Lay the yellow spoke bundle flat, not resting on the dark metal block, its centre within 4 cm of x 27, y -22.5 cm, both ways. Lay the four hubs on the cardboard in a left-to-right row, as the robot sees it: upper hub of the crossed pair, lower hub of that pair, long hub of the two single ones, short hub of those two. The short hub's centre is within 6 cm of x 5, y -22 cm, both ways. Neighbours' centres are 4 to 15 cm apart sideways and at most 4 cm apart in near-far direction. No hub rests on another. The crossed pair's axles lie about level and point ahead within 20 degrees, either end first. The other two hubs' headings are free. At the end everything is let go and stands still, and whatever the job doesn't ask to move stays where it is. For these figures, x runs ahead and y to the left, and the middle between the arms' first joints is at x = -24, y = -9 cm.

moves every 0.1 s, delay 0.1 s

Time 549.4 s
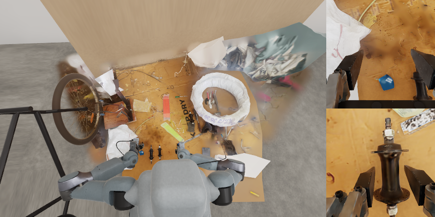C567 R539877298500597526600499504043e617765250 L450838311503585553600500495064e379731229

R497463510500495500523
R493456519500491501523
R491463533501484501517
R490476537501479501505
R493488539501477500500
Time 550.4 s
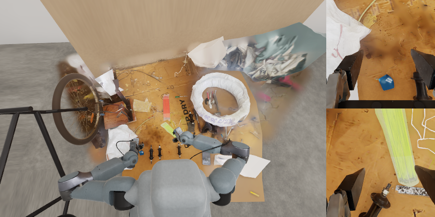C567 R531858327483596520578501563068e620748277 L450838311503585553600500495064e379731229

R501501532501488498500
R502501525500493498500
R502502512499497499500e493487516
R503501506e497491509
R504502500
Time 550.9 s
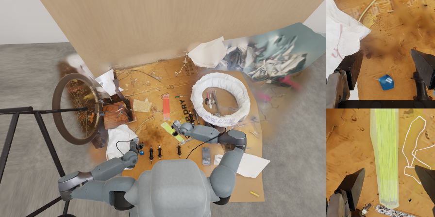C567 R530858337482596519570499572068e615739290 L450838311503585553600500495064e379731229

R502501499
R501501499
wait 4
R499510501
R497521503
R496536505
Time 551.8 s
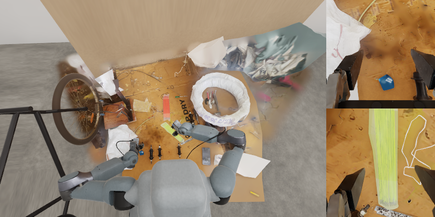C567 R530860338481596519569499572068e613739291 L450838311503585553600500495064e379731229

R496545506e471512513
R498541506e471508513
R501532508
R501522508501502499490
R500517503500501499490
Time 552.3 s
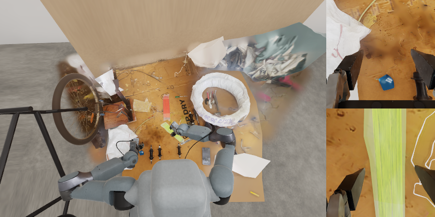C567 R526878341482596519570499572066e601744295 L450838311503585553600500495064e379731229

R501510500500500500483e490497507
R501505502501500500488e492492510
R503501502501500499460
R501500501500500499460
R500499500500500500470
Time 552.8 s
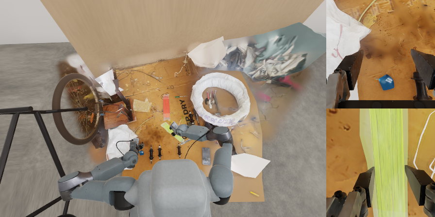C567 R526881341482597519570499571038e598744297 L450838311503585553600500495064e379731229

R501500502500500500478
R501500501500500500478
R501500501500500500478
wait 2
R501487502
R502475503500501500490
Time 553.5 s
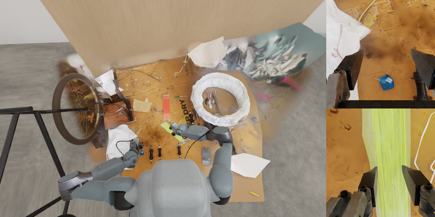C567 R527880341482597518570499571034e598744297 L450838311503585553600500495064e379731229

R505470511501511501490
R506471517501519502490
R512481519500524501490e508495499
R514491521500526501490e502499500
R516500524501525501490
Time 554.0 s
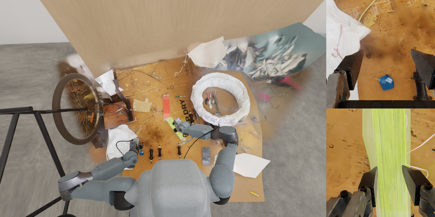C567 R535870349490597523590499544034e604741296 L450838311503585553600500495064e379731229

R518507526501526501490
R513516518500518500490
R507522512500510500490
R501521505500505501490
R500517503
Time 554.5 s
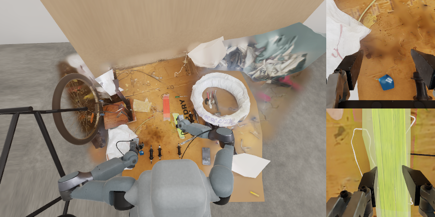C567 R541878356496597526598499518034e600746295 L450838311503585553600500495064e379731229

R498509502
R497504501
R497501500
R497500500
R497500500
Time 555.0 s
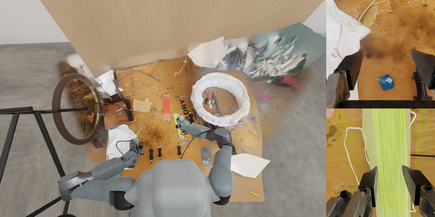C567 R542880357497597526598499517034e598748294 L450838311503585553600500495064e379731229

R497500500
R497499500
R497499500
R498499500
R498499500
R498500500
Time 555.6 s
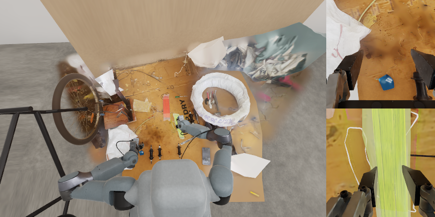C567 R541880357496596526598499517034e598748294 L450838311503585553600500495064e379731229

hold
hold
hold
hold
hold
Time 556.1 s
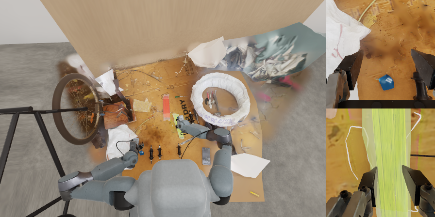C567 R541880357496596526598499518034e598748295 L450838311503585553600500495064e379731229

R501500500500500500526
R501499500500500500526
R501485500500500500522
R501472499500500499507
R510457504503499497489
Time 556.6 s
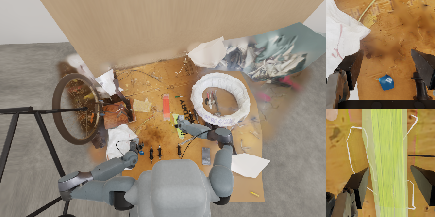C567 R542877357497596526599499517058e601746294 L450838311503585553600500495064e379731229

R517449507506498496488
R534463512511498493491
R542479516514498491500
R548497511512498490500
R549502513511499490500e514504486
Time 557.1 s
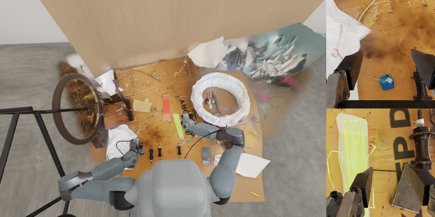C567 R557859365507590543597484517047e613737292 L450838311503585553600500495064e379731229

R540505509507500493500e511506487
R532506505504501496500
R517502504
R508502499
R502503497
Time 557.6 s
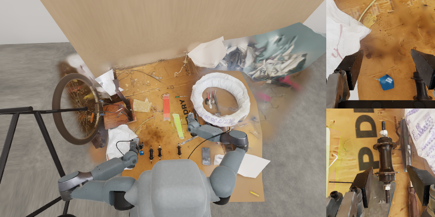C567 R572859370515584553595474515047e617738288 L450838311503585553600500495064e379731229

R502503497
R502502497
R502501499
hold
hold
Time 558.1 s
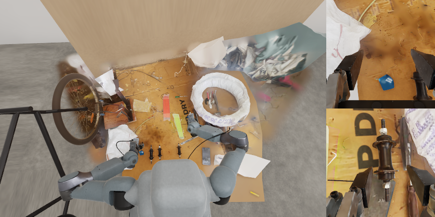C567 R572860369515584552595473516047e617738289 L450838311503585553600500495064e379731229

hold
R501509504
R502517509
R504526515
R506531519
R508528518
R509523515
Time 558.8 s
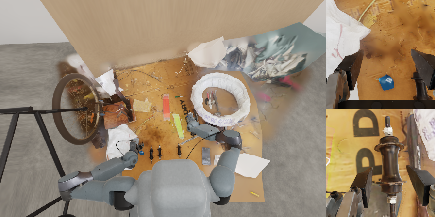C567 R572871375514584552595474516047e610743290 L450838311503585553600500495064e379731229

R507516512
R505511508
R503506505500500500490
R501503503500500500490
R499500501500500500464e499504497
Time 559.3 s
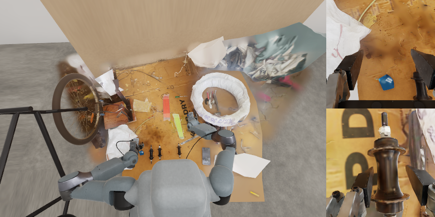C567 R575877379515584552595473516040e604747291 L450838311503585553600500495064e379731229

R498500500500500500469e500504496
R499500500500500500478
R499499500500500500483
R499499500500500500483
R499500500500500500483
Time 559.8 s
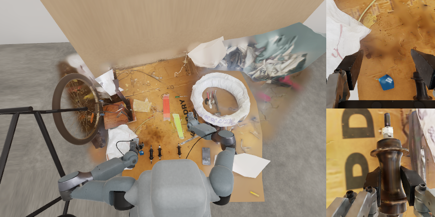C567 R575878379515584552595473516026e604748291 L450838311503585553600500495064e379731229

hold
hold
hold
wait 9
R497488500
R493476499
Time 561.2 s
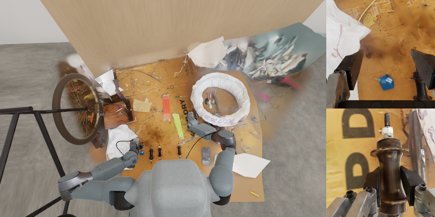C567 R575877378515584551595473516026e605748291 L450838311503585553600500495064e379731229

R482463489501501502490
R471458479501501503490
R460471461500500505490
R456483452500500506490e514507482
R459495445499501506490e510515479
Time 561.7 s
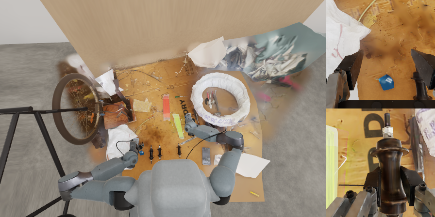C567 R562862365513585552596477514026e613744287 L450838311503585553600500495064e379731229

R461498444499502506490
R461498446499502506490
R462498446499502506490
R462499445499502506490e499520479
R460498445499502507490e496523477
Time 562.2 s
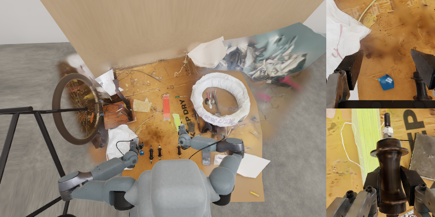C567 R545862339508586550598485510026e614752278 L450838311503585553600500495064e379731229

R461499443499503507490
R462498445499502506490
R461499444499502506490
R462500444499502505490
R464510446499501504490e482527474
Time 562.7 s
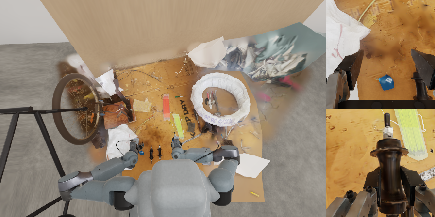C567 R526862312502587550600495504026e609762269 L450838311503585553600500495064e379731229

R467520449499501504490e480528470
R482530466498502502490
R494532484
R502526498
R502519499
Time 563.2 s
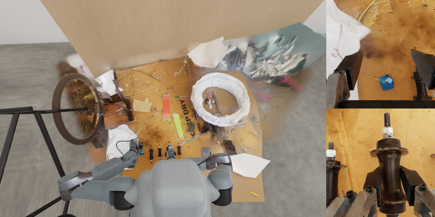C567 R517875298499588548600499504026e601771261 L450838311503585553600500495064e379731229

R501510500e499503493
R501504500e501502494
hold
hold
hold
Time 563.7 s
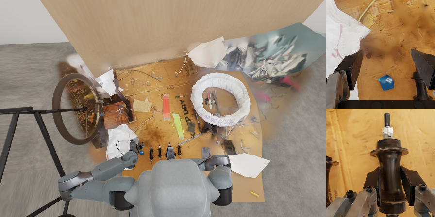C567 R517877298500588548600498504026e600773259 L450838311503585553600500495064e379731229

hold
R499499501500500501522
R499499501500500501522
R501488500500500500518
R502477500500500500506
R506461502499499501519
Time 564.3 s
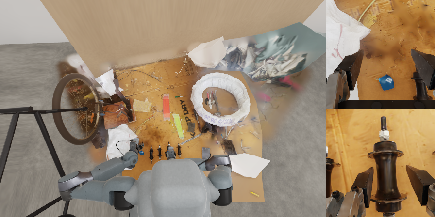C567 R517874298500587548600499503046e602771259 L450838311503585553600500495064e379731229

R512451504497500501519
R524451510494500500514e535478499
R530454513492499501500e539474498
R538464515493500501500
R536471516494500501500
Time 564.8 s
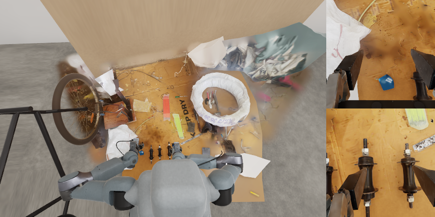C567 R530854301500592540600498504064e616762260 L450838311503585553600500495064e379731229

R528480512496500500500
R521484510498500500500
R509492502
R503497502
hold
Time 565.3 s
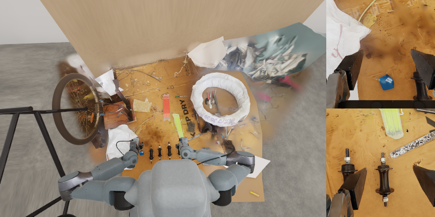C567 R541846306500594535600499504064e627751260 L450838311503585553600500495064e379731229

hold
hold
hold
hold
hold
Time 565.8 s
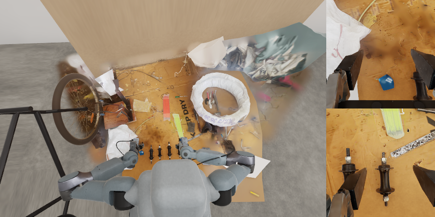C567 R541846306500594534600499504064e627751260 L450838311503585553600500495064e379731229

hold
hold
hold
hold
hold
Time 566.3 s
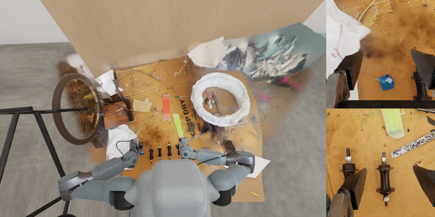C567 R541846306499594534600499504064e627751260 L450838311503585553600500495064e379731229

hold
hold
hold
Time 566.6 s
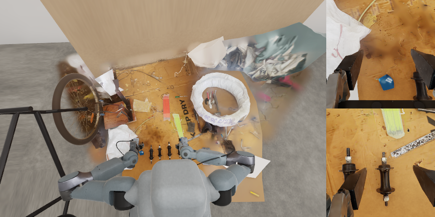C567 R541846306499594534600499504064e627751260 L450838311503585553600500495064e379731229

hold
hold
hold
hold
hold
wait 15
done
